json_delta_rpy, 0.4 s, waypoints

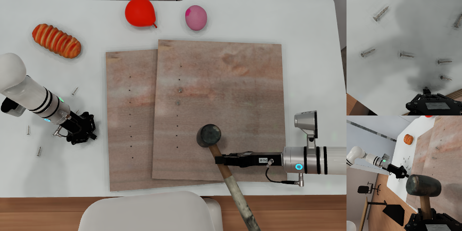R 208 -150 122, 5 89 -45, 23 -45 -87, 24. L 285 178 10, -23 -36 -90, 85 -53 0, 1. Camera 144 -11 881, 22 -3 -98, -2 -100 3

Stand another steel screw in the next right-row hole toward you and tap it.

{"right": {"position": {"x": -1.2, "y": -0.5, "z": -0.4}, "rotation": {"roll": -0.1, "pitch": 0.1, "yaw": 0.1}, "grip": 0.00}, "left": {"position": {"x": -0.8, "y": -4.6, "z": 26.8}, "rotation": {"roll": -4.4, "pitch": -5.8, "yaw": -8.3}, "grip": 0.00}}
